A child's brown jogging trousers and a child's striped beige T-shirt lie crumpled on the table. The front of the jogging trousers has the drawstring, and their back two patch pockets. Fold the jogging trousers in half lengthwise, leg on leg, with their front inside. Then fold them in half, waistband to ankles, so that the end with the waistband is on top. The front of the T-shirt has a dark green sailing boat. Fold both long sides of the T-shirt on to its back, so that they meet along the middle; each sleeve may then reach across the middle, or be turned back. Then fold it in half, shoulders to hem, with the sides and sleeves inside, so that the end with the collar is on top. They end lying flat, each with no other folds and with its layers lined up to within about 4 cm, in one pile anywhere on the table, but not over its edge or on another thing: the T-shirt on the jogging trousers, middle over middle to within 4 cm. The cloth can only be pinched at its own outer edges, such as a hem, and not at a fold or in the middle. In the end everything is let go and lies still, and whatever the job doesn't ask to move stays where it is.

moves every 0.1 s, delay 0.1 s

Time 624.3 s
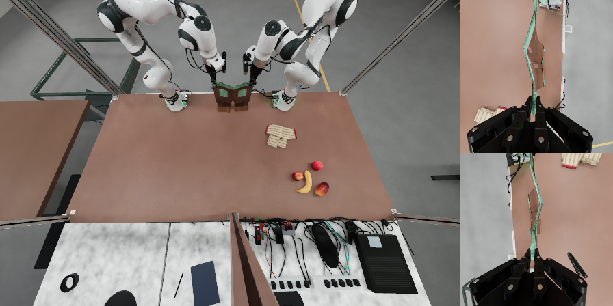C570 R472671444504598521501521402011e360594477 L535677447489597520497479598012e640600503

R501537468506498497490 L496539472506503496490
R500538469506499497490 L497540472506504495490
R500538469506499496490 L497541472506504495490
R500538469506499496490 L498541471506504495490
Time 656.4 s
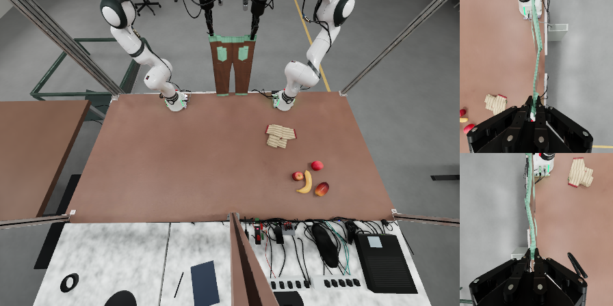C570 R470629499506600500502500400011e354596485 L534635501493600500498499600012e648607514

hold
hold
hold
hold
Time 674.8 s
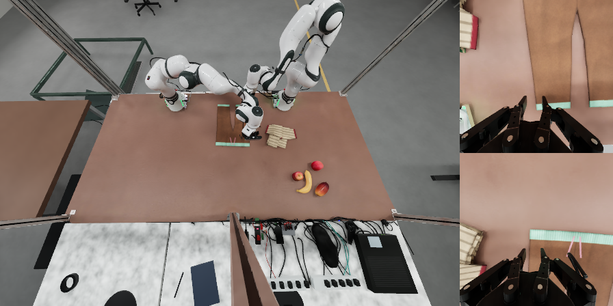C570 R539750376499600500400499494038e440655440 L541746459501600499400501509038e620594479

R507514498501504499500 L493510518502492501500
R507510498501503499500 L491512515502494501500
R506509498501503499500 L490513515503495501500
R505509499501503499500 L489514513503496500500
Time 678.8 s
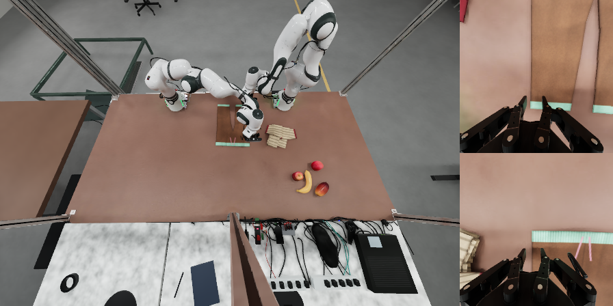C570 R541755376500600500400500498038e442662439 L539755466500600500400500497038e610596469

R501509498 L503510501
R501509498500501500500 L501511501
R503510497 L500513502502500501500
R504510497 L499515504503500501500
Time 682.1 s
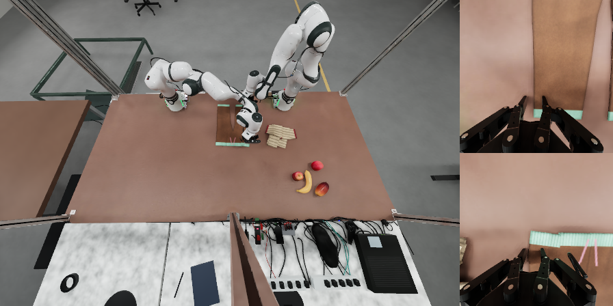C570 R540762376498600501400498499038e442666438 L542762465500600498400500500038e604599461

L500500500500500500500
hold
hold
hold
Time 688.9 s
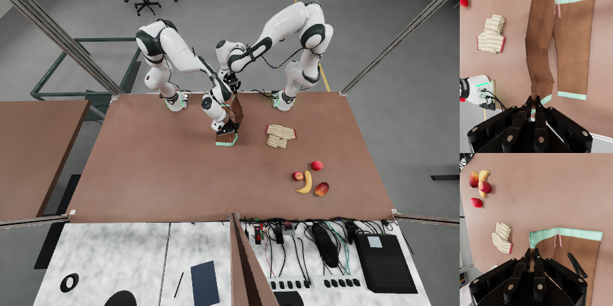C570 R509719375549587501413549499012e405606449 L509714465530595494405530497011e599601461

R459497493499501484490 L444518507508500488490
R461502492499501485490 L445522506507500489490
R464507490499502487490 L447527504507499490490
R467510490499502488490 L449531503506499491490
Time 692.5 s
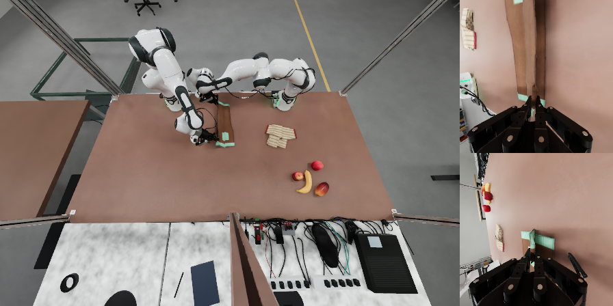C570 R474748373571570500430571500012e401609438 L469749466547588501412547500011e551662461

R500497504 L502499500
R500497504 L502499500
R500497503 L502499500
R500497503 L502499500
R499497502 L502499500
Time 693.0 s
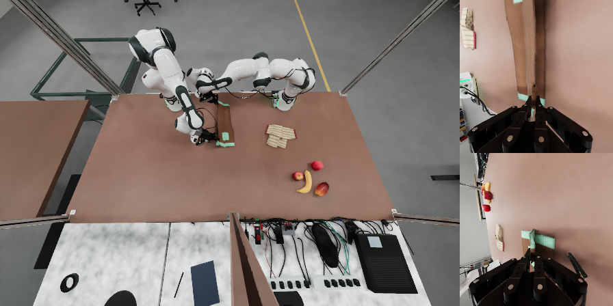C570 R475748373571570501430571500012e402609438 L469749467547588501412547500011e551662461

R498497502 L502499500
R498498501 L502499500
R498498501 L502499500
R498498501 L502499500
R498498501 L502499501
R498499501
R498500501
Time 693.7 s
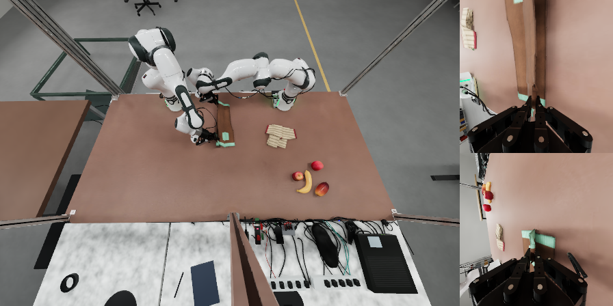C570 R475748373571570501430571500012e401609438 L469749467547588501412547499011e552661461

hold
hold
hold
hold
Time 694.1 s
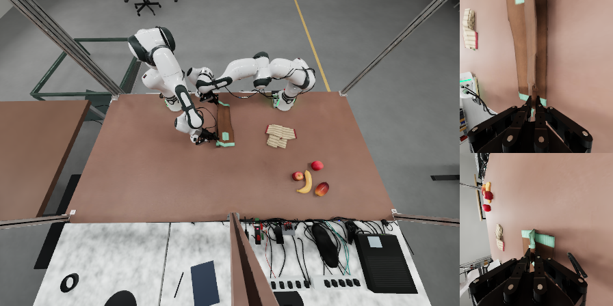C570 R474748374571570501430571500012e401608438 L470748467547588500412547499011e552661461

L498501500
L498501501
R500500500500500501526 L498501501501500500527
R500500500500500501526 L498501501500500501527
R501500500500500500526 L498501500500500501527
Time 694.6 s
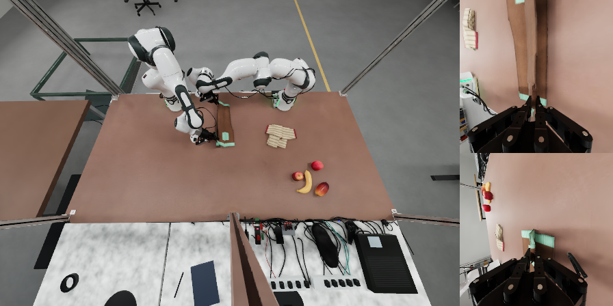C570 R474748374571571500429571500018e401608438 L470748467548588501412548499017e552660461

R501500500500500500514 L498501500500500500516
hold
hold
hold
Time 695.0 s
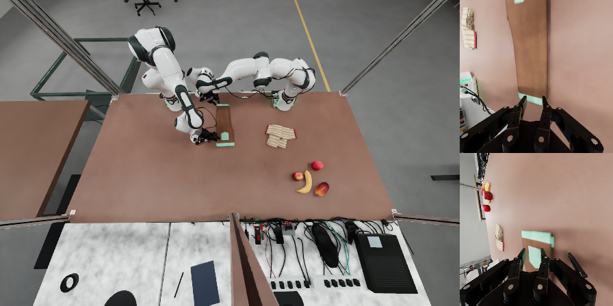C570 R474748374571571500429571500038e401608438 L469748467547588501412547499038e552660461

hold
hold
hold
hold
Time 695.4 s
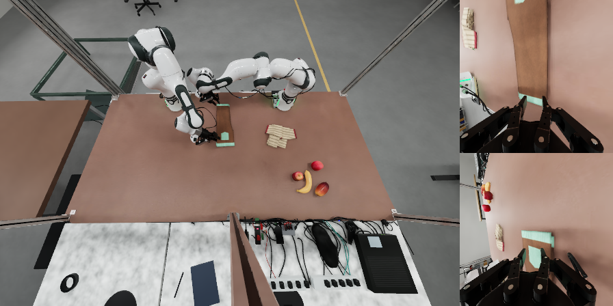C570 R474748374571571500429571500038e401608438 L470748467547588501412547499038e552661461

hold
L499502501
L499503500
R498497500 L498499500
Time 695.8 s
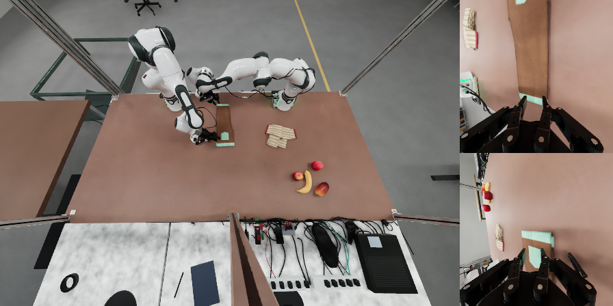C570 R474748374571571500429571500038e401608438 L470748467547588500412547499038e552661461

R495495500 L496495499
R491490500499499501500 L495488498501501501500
R486486500498498501500 L494483497501502501500
R483483501496494504500 L500479493502504502500
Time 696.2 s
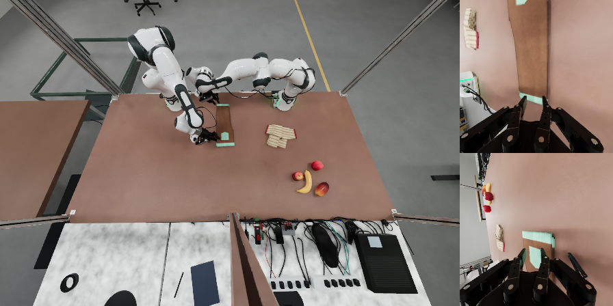C570 R474747373571571500429571500038e400608439 L469746467547588501412548499038e551662462

R481481502493491505500 L505478490503506502500
R485483501490487508500 L518479484504508502500
R489486502488484510500 L529479479505510503500
R495492502486482512500 L542482476505511503500
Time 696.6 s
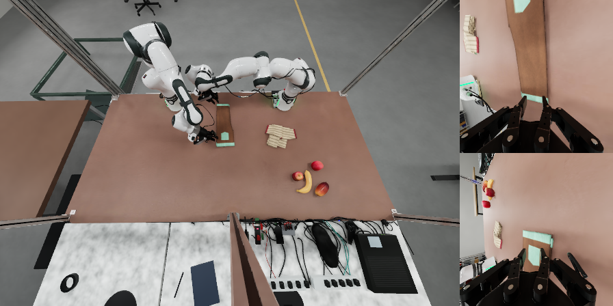C570 R471742372566575500426566488038e397605442 L468742464545589501411545505038e553658460

R500498502486481512500 L553485474505512503500
R504502501486480513500 L561489474504513503500
R506504498486478513500 L565492476503514503500
R507504494487478513500 L567494478503514504500
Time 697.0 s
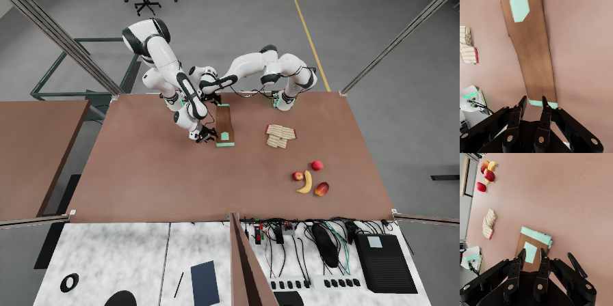C570 R471740373557582500423553464038e396603445 L476739456542591503410541516038e561642448

R508504492488478512500 L567495480503514504500
R508506490488478513500 L566495480503514504500
R508508490489477513500 L566494480502514505500
R508510489489477514500 L565494480502514505500
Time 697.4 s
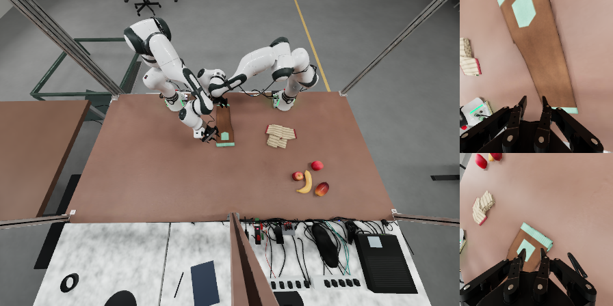C570 R473738372547588500429538441038e397603446 L489738449539592503412537529038e572628441

R509513488490477514500 L565494480502514505500
R509515488491477515500 L565495480502514505500
R509516487492476515500 L564495480501514505500
R509516488493476515500 L564496480501513505500
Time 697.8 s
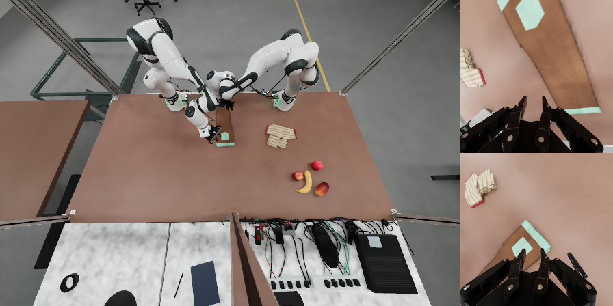C570 R476738371536593499441522422038e400604447 L502737442536593504415531542038e584618439

R508516488494475515500 L565496481500513505500
R507515488495475516500 L565496481500514505500
R507515488495475516500 L565496480500514505500
R507515487496475516500 L566497479499514504500
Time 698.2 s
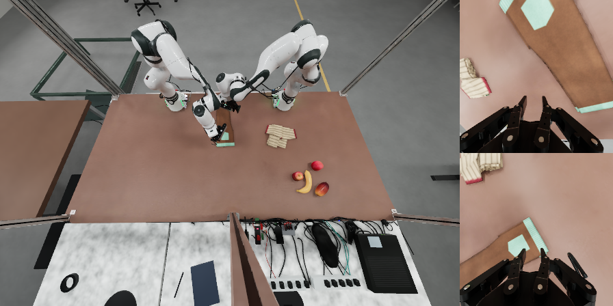C570 R479738370524597499460509409038e404606446 L514736435531595505419524553038e596609441

R506516487497474516500 L566498479498514504500
R505521487498475515500 L566498478498514504500
R503525486498477514500 L567499478498514504500
R501526486499481513500 L562499481497512503500
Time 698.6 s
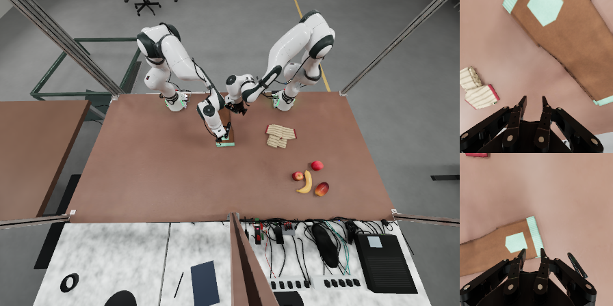C570 R482739370513599500481502402038e409609446 L526735428527596506425516564038e605602448

R500528488499484511500 L562500480496512503500
R500529489500485510500 L563500479496512503500
R499528490500487509500 L559501480496511502500
R498528491500490508500 L562501477495511502500
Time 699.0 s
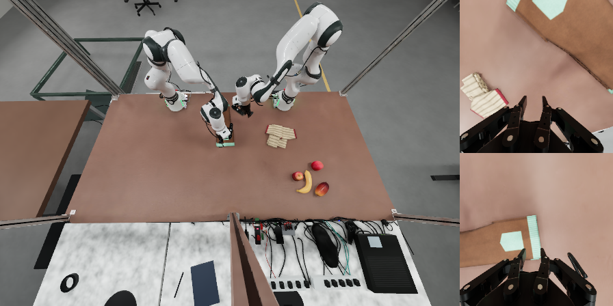C570 R484744368507600500494500400038e414613444 L538734423522597506432511573038e612597458

R497529492500492507500 L563501476496512502500
R497527493501494506500 L560502479496511502500
R496524494501495505500 L562501479496511502500
R497520493500495504500 L563501479496511502500
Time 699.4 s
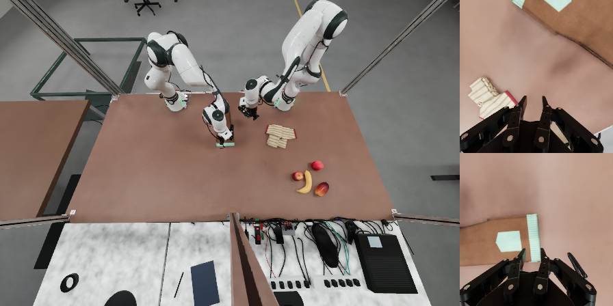C570 R484749368503600500498500400038e417616443 L549734416519598506441507580038e616595467

R497517493500496504500 L560501481496510502500
R497515493500496503500 L561502481496511502500
R497514493500496503500 L563502481496511502500
R497514493500496503500 L559502484496510502500
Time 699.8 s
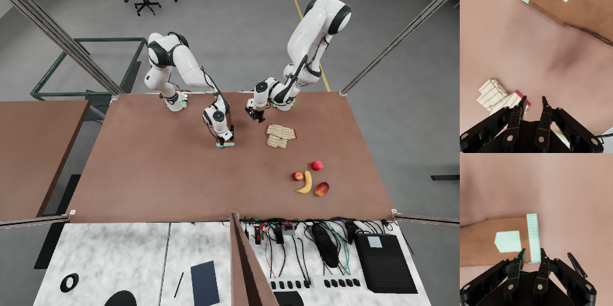C570 R484750368503600500499500400038e418617443 L560733409516599505449504586038e619594472

R497514493500496503500 L560502484497511502500
R497514493500496503500 L561502484497511502500
R497512493500497503500 L557502487497510501500
R498509493500498503500 L558502487497510502500
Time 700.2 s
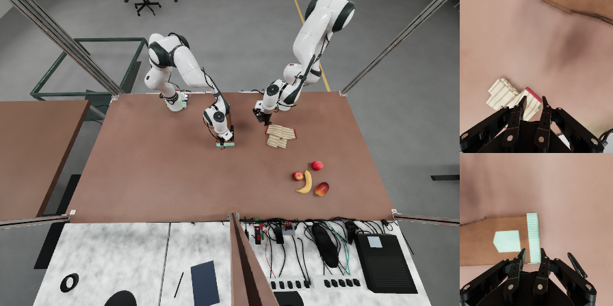C570 R484752368502600500501500400038e418618442 L572733402512599504459501591038e623594475

R499504495 L559502487497511502500
L556502490497511502500
R499497502 L557502489497511501500
R499496503 L558502489497512501500
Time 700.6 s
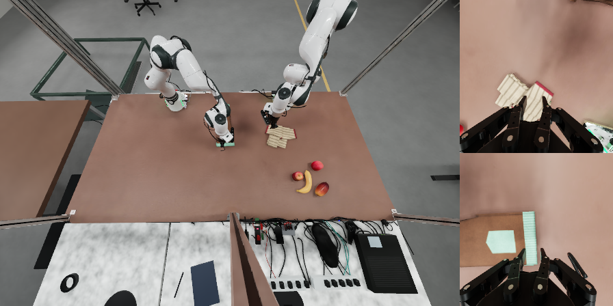C570 R483754365499600499503499400038e420621441 L583732395508600504469499595038e625594476

R499497503 L554502492497511501500
R498497503 L556502491496512501500
R498497503 L557502491496513500500
R499497503 L553502494496512499500
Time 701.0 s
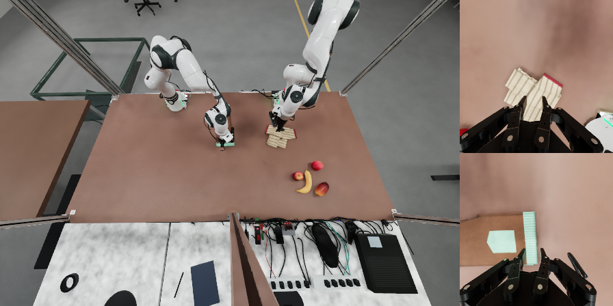C570 R483754365499600499503499400038e421621441 L594732389503600504479497598038e628594476

R499497503 L555504493497512499500
R499497503 L555505493497513499500
R499497502 L548506496497511499500
R498498502 L545514496497511499500
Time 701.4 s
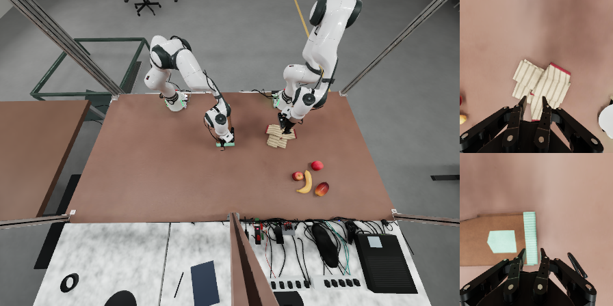C570 R484754366499600500503500400038e420621441 L607731383500600502489498599038e630593475

R498499502 L540520497498511498500
R498500502 L533522501498509498500
R498500502 L527528504499508497500
R498501502 L523529506500507497500
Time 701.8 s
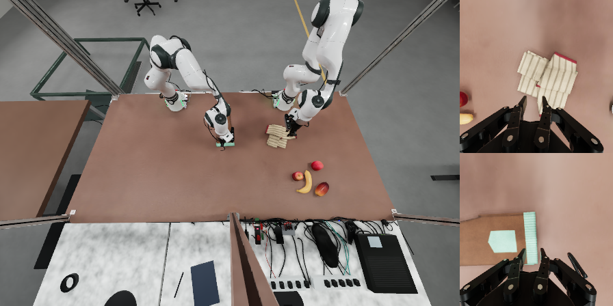C570 R484753366499600500503500400038e420620441 L615733379498600500497500600038e631593472

R499500501 L520529507500506497500
R499500501 L517524508500505497500
L515521509500504497500
L512518510499504497500
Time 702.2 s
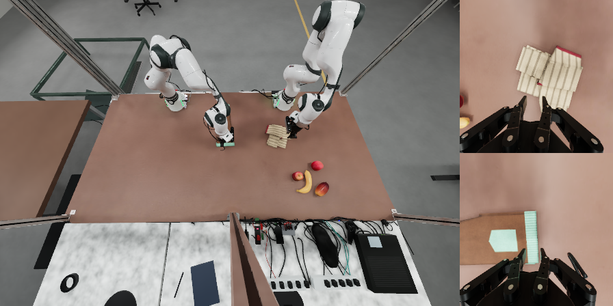C570 R483753366499600500503500400038e420620441 L618738378497600501500499600038e631594466

L511517509499503497500
L511517510499503497500
L511518511500503497500
L511517512500503497500
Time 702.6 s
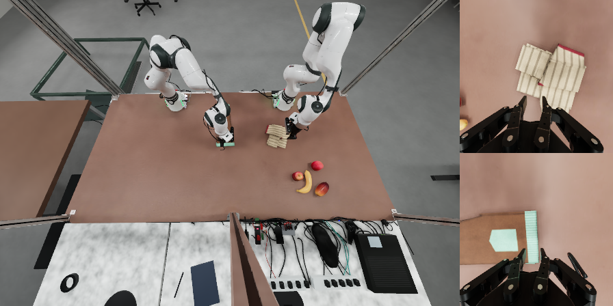C570 R483753366499600500503500400038e420620441 L619741377497600500500500600038e631594463

L511516512500503497500
L511513511499503497500
L511511511499503497500
L510509511499503497500
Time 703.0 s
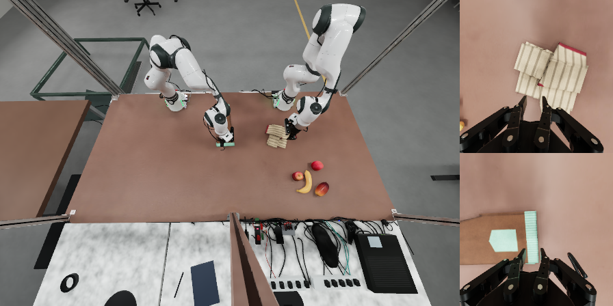C570 R483753366499600500503500400038e420620441 L619744377498600501500499600038e630594461

L510508512499503497500
L510507512499503497500
L510507512500503497500
L508507512500502498500
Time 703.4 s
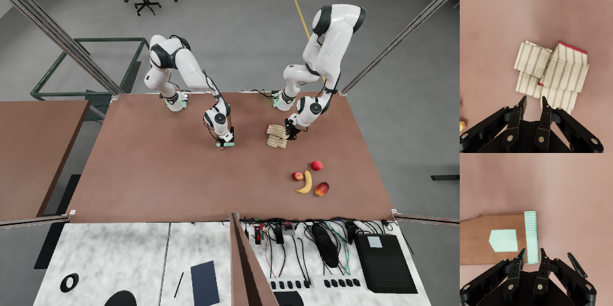C570 R483753366500600500503500400038e420620441 L620744377499600500501500600038e630594460

L505505510
L502503507
L500500504
L499498501
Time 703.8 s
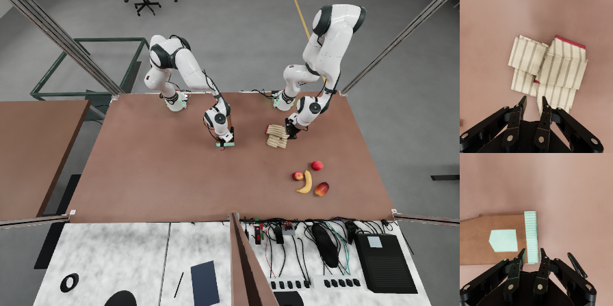C570 R483753366500600500503500400038e420620441 L622746380500600501503499600038e630594460

L499497500
L499496499
L500496499
L500496499
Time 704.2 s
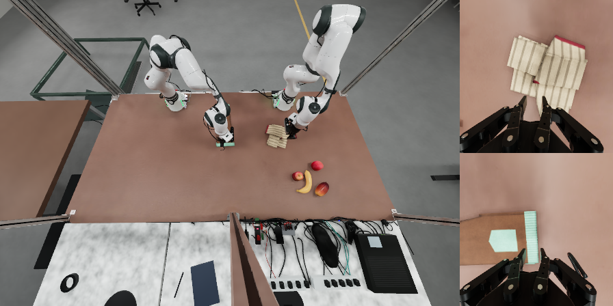C570 R483753366499600500502500400038e420620441 L621746380500600501503499600038e630594460

L500496499
L500497499
L499497500
L499498500
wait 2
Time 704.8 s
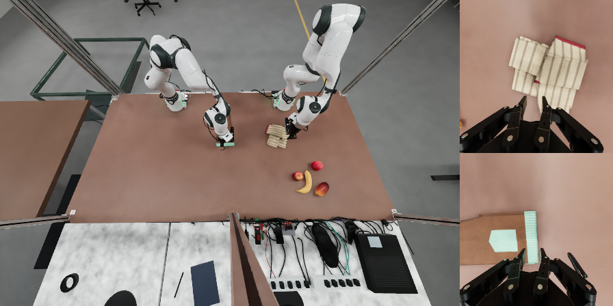C570 R483753366499600500502500400038e420620441 L621746379500600500503500600038e630594461

L500500502
L500500502
L500500502
hold
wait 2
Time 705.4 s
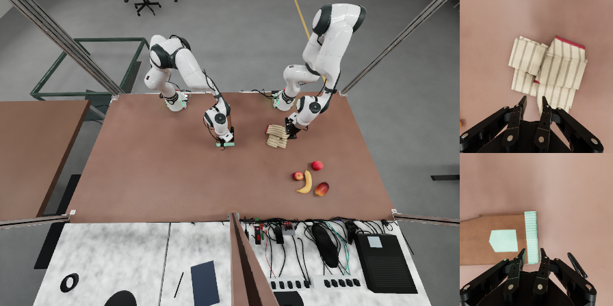C570 R483753366499600500503500400038e420620441 L621746380500600500503500600038e630594461

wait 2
R500502499
R500503499
R500506499
R501509499
R501510498
R502512498
R502514498
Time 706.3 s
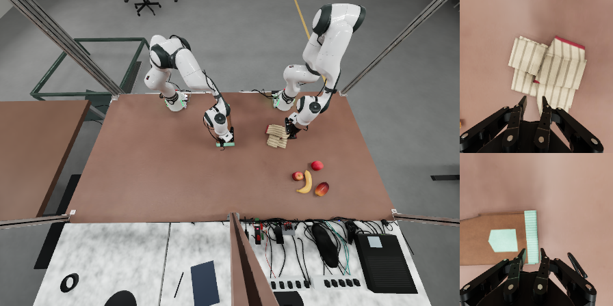C570 R483754366499600500502500400038e420620441 L621745380500600500503500600038e630594461

R503514498
R503514498
R503514497
R503514497
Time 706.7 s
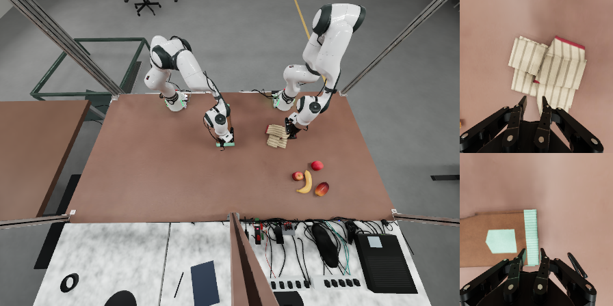C570 R482756367499600499503499400038e421621441 L621745380500600500503500600038e630594461

R504514497
R504514497
R504514497
R504512497
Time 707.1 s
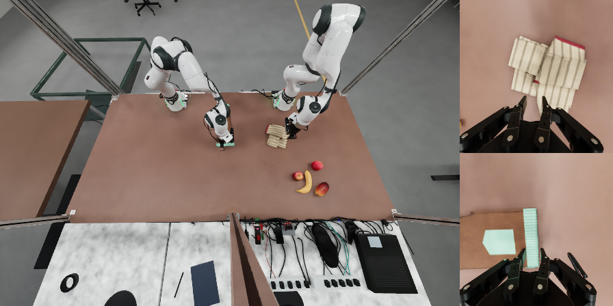C570 R482759367498600499503499400038e422622441 L621745380500600500503500600038e630594461

R505511497
R505509497
R505507497502501498500
R505506496502501498500
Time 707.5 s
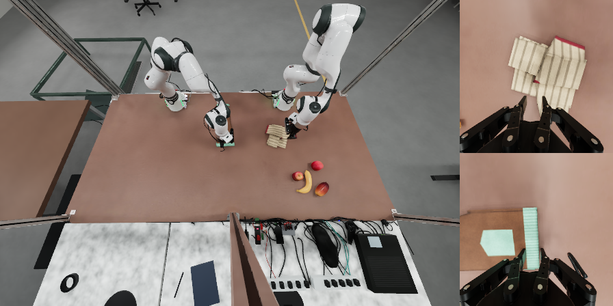C570 R482760367498600498503498400038e422623440 L621745380500600500503500600038e630594461

R505506496502501498500
R505505496
R505505496
R505505497
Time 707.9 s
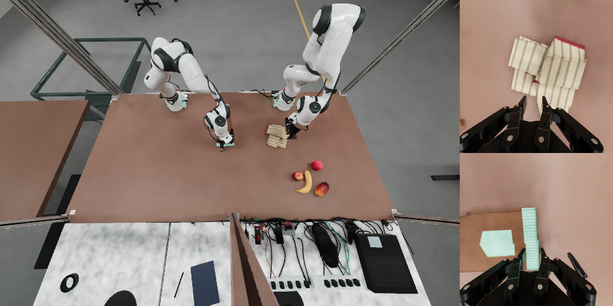C570 R482761366499600500502500400038e422623440 L621745380500600500503500600038e630594461

R500500500500500500500
R500500500
hold
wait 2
R500500500500500500462
